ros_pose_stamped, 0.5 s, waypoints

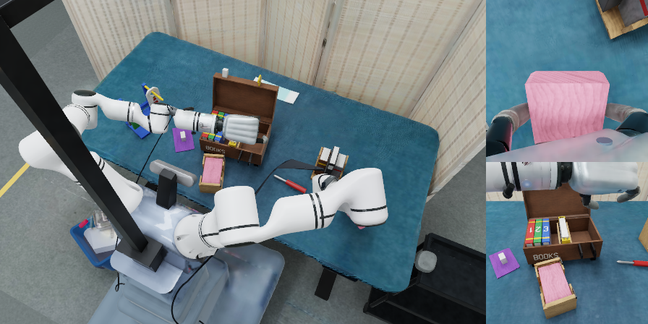R 377 -458 96, -11 11 -99, 92 -37 -14, 75, tips -5 79 139, -13 143 153, -15 87 76, -34 78 72, -51 80 66. L 395 -102 223, 44 -31 -84, -6 -95 32, 40, tips 3 89 128, 20 126 150, 21 87 84, 37 78 73, 54 80 67. Camera -237 -341 1155, 48 22 -85, 42 -91 1
right_pose: {position: {x: 0.3774, y: -0.4578, z: 0.0962}, orientation: {x: -0.828, y: -0.556, z: 0.015, w: 0.076}}
right_gripper: {position: 0.0754}
right_thumb: {thumb_x: -0.0046, thumb_y: 0.0787, thumb_z: 0.1386}
right_index: {index_x: -0.0131, index_y: 0.1425, index_z: 0.1530}
right_middle: {middle_x: -0.0154, middle_y: 0.0867, middle_z: 0.0764}
right_ring: {ring_x: -0.0343, ring_y: 0.0785, ring_z: 0.0725}
right_little: {little_x: -0.0515, little_y: 0.0804, little_z: 0.0663}
left_pose: {position: {x: 0.3952, y: -0.1025, z: 0.2232}, orientation: {x: 0.959, y: 0.006, z: 0.230, w: 0.163}}
left_gripper: {position: 0.0402}
left_thumb: {thumb_x: 0.0030, thumb_y: 0.0887, thumb_z: 0.1282}
left_index: {index_x: 0.0204, index_y: 0.1256, index_z: 0.1503}
left_middle: {middle_x: 0.0212, middle_y: 0.0867, middle_z: 0.0838}
left_ring: {ring_x: 0.0370, ring_y: 0.0777, ring_z: 0.0726}
left_little: {little_x: 0.0543, little_y: 0.0799, little_z: 0.0672}

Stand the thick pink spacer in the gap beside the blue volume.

right_pose: {position: {x: 0.3680, y: -0.3871, z: 0.1328}, orientation: {x: -0.858, y: -0.483, z: -0.021, w: 0.172}}
right_gripper: {position: 0.0280}
right_index: {index_x: -0.0131, index_y: 0.1424, index_z: 0.1530}
right_ring: {ring_x: -0.0342, ring_y: 0.0785, ring_z: 0.0724}
left_pose: {position: {x: 0.3567, y: -0.1515, z: 0.2626}, orientation: {x: 0.931, y: 0.010, z: 0.279, w: 0.235}}
left_gripper: {position: 0.0530}
left_thumb: {thumb_x: 0.0035, thumb_y: 0.0870, thumb_z: 0.1302}
left_index: {index_x: 0.0202, index_y: 0.1282, index_z: 0.1508}
